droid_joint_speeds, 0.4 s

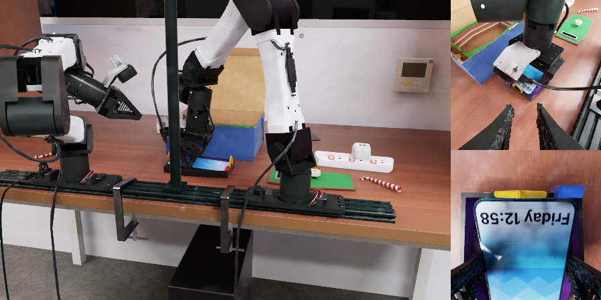R joints 54 104 60 -40 -4 -35, 185 25 23, 1 14 -99, 100 -2 0, 76. L joints 21 21 29 -78 55 67, 113 145 157, 49 -69 -54, -82 -57 -1, 21. Camera -749 -257 367, 93 19 -31, 20 -98 1

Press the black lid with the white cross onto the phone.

[0.00, 0.01, 0.03, -0.02, 0.00, 0.00, 0.00, 0.00, 0.00, 0.00, 0.00, 0.00, 0.00, 0.75]
